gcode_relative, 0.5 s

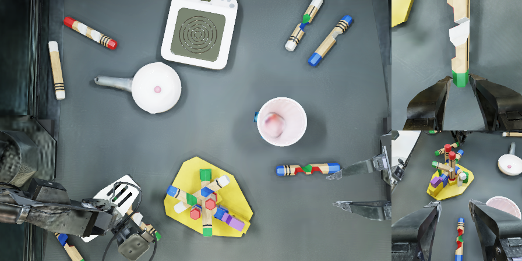R -47 -197 259, -15 84 -53, 98 18 1, 35. L -88 215 38, 0 -2 -100, -69 72 -2, 21. Camera 7 -5 863, 7 6 -100, 0 -100 -6

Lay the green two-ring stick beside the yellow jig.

T1 G91 G1 X-0.7 Y-0.2 Z0.1 A0.0 B0.0 C0.2 S36.0
T2 G91 G1 X-0.5 Y0.1 Z0.1 A0.2 B0.1 C0.0 S0.0
